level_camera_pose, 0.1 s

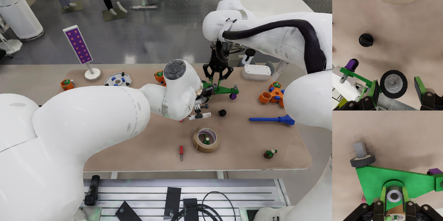R 224 631 580, -1 93 -38, 96 -9 -26, 30. L 152 639 493, 40 85 34, -90 44 -5, 68. Camera 721, -2 83 56, 100 2 0
R556658395499593462596491474030 L538660373540585534410544495068

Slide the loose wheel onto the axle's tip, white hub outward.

R555657395498593463596491473000 L538660374540585534410544496068
